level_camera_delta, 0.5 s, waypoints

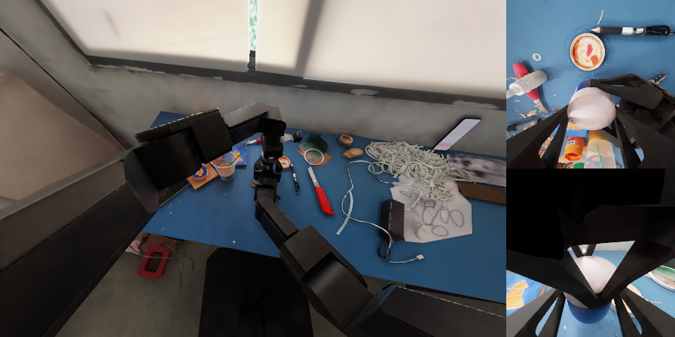R 71 546 370, 14 3 99, 99 -1 -14, 61. L 70 518 371, 0 100 -1, 9 -1 -100, 62. Base. Camera 614, 1 86 51, 100 -1 0

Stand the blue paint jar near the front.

R500500499500501501459 L501499499500460500459
